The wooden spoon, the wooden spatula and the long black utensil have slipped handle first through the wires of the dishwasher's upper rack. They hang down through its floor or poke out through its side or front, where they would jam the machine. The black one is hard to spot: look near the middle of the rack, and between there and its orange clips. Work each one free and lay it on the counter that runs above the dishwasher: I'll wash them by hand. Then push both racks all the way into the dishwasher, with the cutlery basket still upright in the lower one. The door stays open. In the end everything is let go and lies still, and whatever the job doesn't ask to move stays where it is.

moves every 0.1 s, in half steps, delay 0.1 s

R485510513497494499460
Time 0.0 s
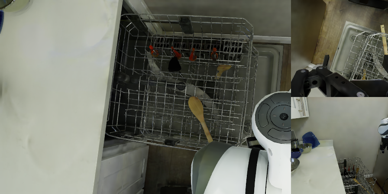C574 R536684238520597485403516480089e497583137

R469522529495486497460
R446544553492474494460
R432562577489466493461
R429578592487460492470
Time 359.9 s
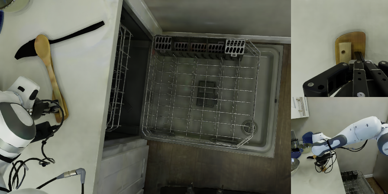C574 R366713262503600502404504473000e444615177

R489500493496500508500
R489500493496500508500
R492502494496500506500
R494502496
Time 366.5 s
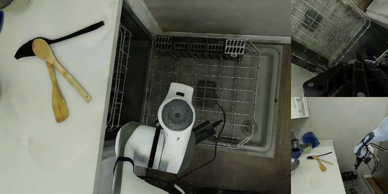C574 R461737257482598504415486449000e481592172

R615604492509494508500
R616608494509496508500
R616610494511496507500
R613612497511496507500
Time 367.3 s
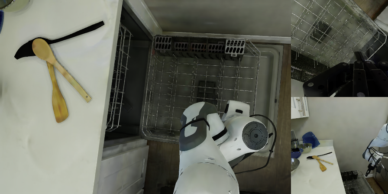C574 R497769248472596507418480447000e493607194

R604628504509498510500
R601632505510498511500
R601632505510498511500
R599636506510498511500
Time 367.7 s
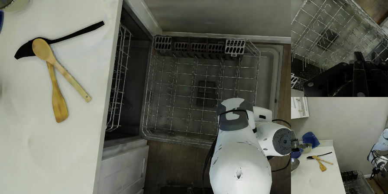C574 R514785244469595508419478446000e505620204

R598638504510498511500
R598640504510498511500
R599642501509500510500
R599646501509498510500
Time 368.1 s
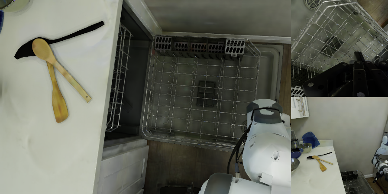C574 R528802241464593509420474445000e517636210

R597650500509498510500
R588652499509496510500
R584652498509496510500
R567646499509496508500
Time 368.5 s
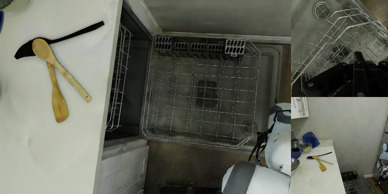C574 R540818239460591510421472445000e526652211

R556640503509498508500
R536624507509498503500
R520612510509498501500
R502590512507498502500
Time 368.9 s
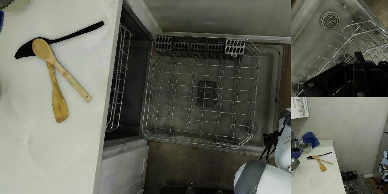C574 R548838237457590511422470445000e533673209

R488572514507498502500
R488548514507500502500
R492530515507500502500
R498520513
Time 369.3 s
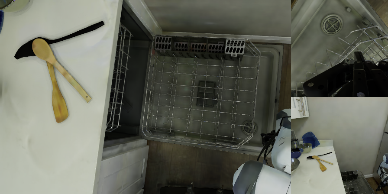C574 R547846237456589511423470443000e533682207

R502514512
R501512508
R500512506
R499512504
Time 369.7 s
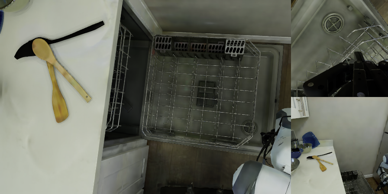C574 R547847238456589512423470443000e533683207

R501510502
R503506501
R503502501
hold
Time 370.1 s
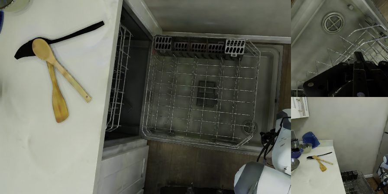C574 R547849238456589514423470443000e534685206

hold
hold
hold
hold
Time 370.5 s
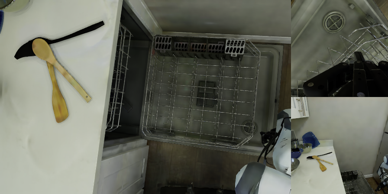C574 R547849239456588514423471443000e534685206

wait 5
R482494502
R463492503
R453492505
R451490503
R448488502
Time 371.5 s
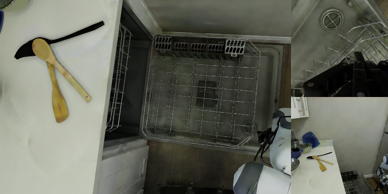C574 R544849240456589514423471443000e533685206

R446486503
R426486505499502503500
R400484509500502506500
R364484515500502513500
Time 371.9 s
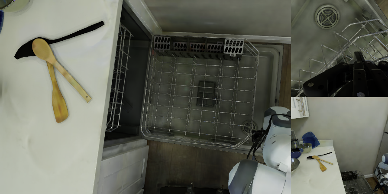C574 R536850241457589514423472443000e530684208

R337484517501500515500
R323484519501500515500
R319482519501500515500
R321482520501500515500
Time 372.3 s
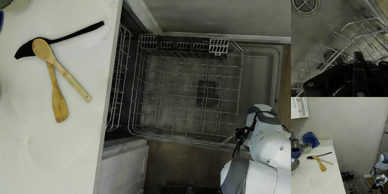C574 R517850243454587514424469443000e525683211

R325482519501500515500
R332484519501500515500
R334486520502502514500
R334488520502502514500
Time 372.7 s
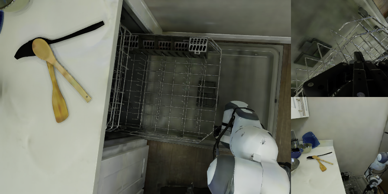C574 R492849246450585514426466442000e517684213

R332490521503502516500
R333492523503502516500
R332496527502502514500e420522507
R333502529502502514500e411528504
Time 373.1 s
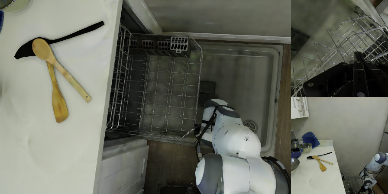C574 R469848248445582514428462442000e509685215

R333504531502502512500
R331506531502502512500
R331506531502504512500
R331508531499506511500
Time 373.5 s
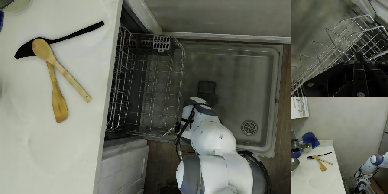C574 R446847251441580514431460440000e497688215

R334508533499508509500e381540476
R336508532498508507500e372538468
R337508534499508504500
R342508532499506504500
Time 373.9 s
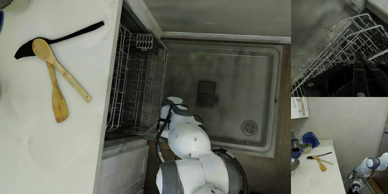C574 R424847254439578515432458440000e483692213

R352508531499506504500
R371508529499508504500e399548442
R387508526499506504500e399544436
R406506522499506504500
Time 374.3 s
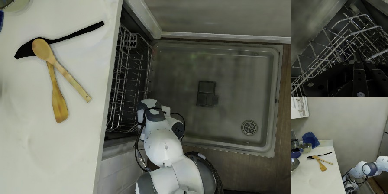C574 R404847256439578515431458441000e468696207

R415502517501504504500
R427498513500504506500
R436496510501504508500
R453496511499504509500
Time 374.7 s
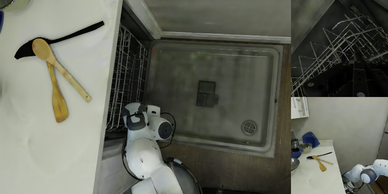C574 R394847257441579515430460441000e457698200

R468498510499504509500
R476498512499504509500
R483498512499504509500
R483498512499504509500
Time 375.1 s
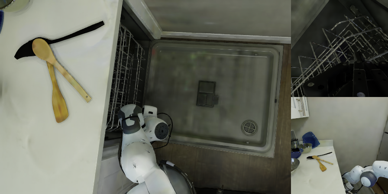C574 R391847256441579516430460441000e454699198

R483498512499504509500
R485498511498502507500
R486498509
R489496506
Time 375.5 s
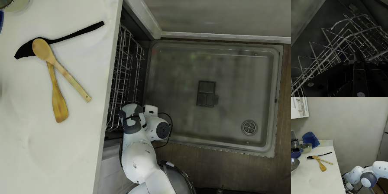C574 R390847257439578516431458442000e454700198

R492496502
R496498501
hold
R504500501
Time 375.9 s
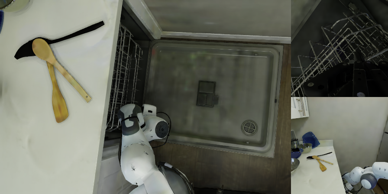C574 R388847258438577516431457442000e453701197

R504500501
R504500501
R504500499
R504500499
R504500499
R504500499
R504500499
R534494495
R565486492
R602472484499500498540
R631456476499498498540
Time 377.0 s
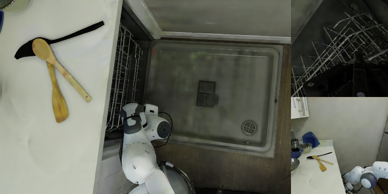C574 R392847259438577517430456443001e455699199

R641432469499496498540
R643412460499494498540e554346575
R626406453499494498540e545348561
R613406447497492497540
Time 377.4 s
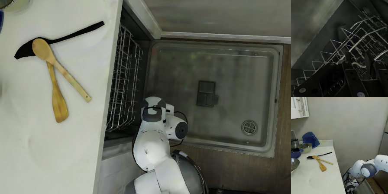C574 R411842260438576519429457444033e463687208

R587420444497492497540
R569432446497492497540
R542452453499492498533
R522466459499492498525
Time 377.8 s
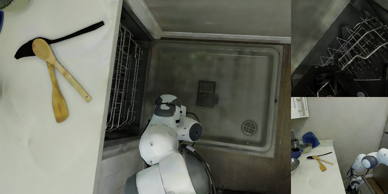C574 R423833258438577518429456444063e467675213

R512478465499492498516
R507486470499494498507
R506488473501494497500
R505490475501494497500
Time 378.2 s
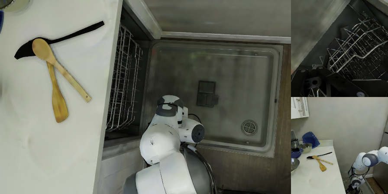C574 R425830256438577517430456444088e468671214

R504490480
R501490489
R499494496
R497496499
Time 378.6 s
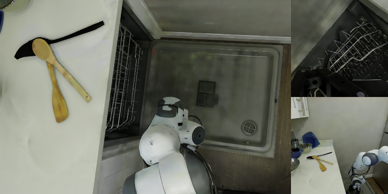C574 R426829253439577516431457442088e468669214

hold
hold
R501504502
R501504502
